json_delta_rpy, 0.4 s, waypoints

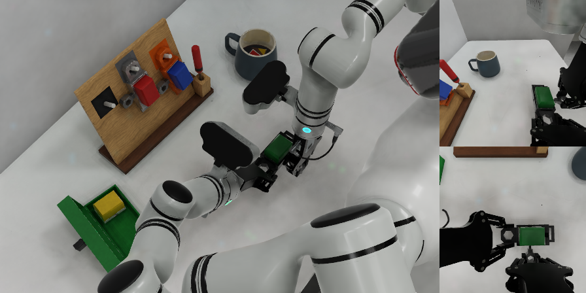R 215 -37 66, -1 0 -100, 4 -100 0, 20. L 262 13 68, 3 -70 -71, -100 -4 0, 32. Camera -31 463 1079, 33 -37 -87, -75 -66 0

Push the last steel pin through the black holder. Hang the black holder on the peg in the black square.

{"right": {"position": {"x": 10.7, "y": 1.3, "z": 0.7}, "rotation": {"roll": 0.2, "pitch": 0.0, "yaw": -0.2}, "grip": 0.14}, "left": {"position": {"x": 1.0, "y": 0.6, "z": -0.1}, "rotation": {"roll": 0.1, "pitch": 0.0, "yaw": 0.2}, "grip": 0.32}}
